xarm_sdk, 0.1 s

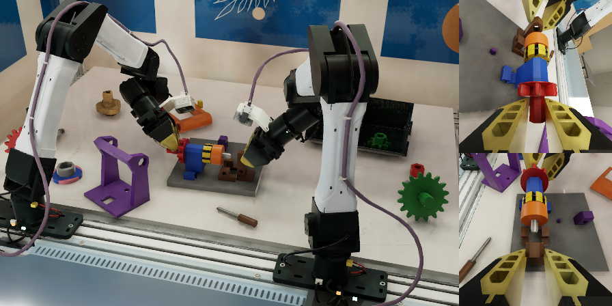R 264 -80 69, -4 71 -71, 100 5 0, 24. L 256 85 70, -45 -73 -52, -72 -5 69, 20. Camera -816 -344 756, 82 23 -52, 27 -96 0
right.set_servo_cartesian([263.9, -80.2, 68.8, -179.6, -45.1, 92.8])
right.set_gripper_position(217)
left.set_servo_cartesian([256.5, 84.7, 69.7, 126.6, -30.3, -52.1])
left.set_gripper_position(181)

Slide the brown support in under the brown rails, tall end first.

right.set_servo_cartesian([265.0, -77.5, 69.6, -180.1, -45.1, 93.4])
right.set_gripper_position(0)
left.set_servo_cartesian([256.6, 84.6, 69.7, 126.7, -30.4, -52.1])
left.set_gripper_position(0)
